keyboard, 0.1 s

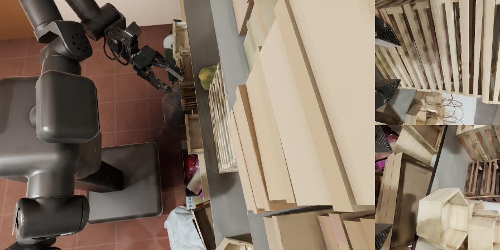R -33 894 -199, 72 57 39, 47 1 -88, 103. L -39 700 396, 80 23 -55, -56 -4 -83, 54. Camera 950, 0 94 33, 100 0 0

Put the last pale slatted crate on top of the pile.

L> a1 f11 w1 q1
